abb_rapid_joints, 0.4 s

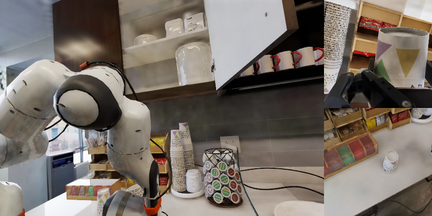R joints -65 57 33 -141 106 116 147, 482 60 103, 80 59 -5, -59 78 -22, 73. Camera 12 -614 469, 71 69 8, 70 -71 -10
MoveAbsJ [-64.8,57.1,33.1,-140.9,105.9,116.4,147.4], vmax, fine, tool0;
g_MoveTo 72.6;

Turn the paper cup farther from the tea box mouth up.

MoveAbsJ [-65.4,67.9,30.1,-133.4,98.3,114.1,159.5], vmax, fine, tool0;
g_MoveTo 71.5;
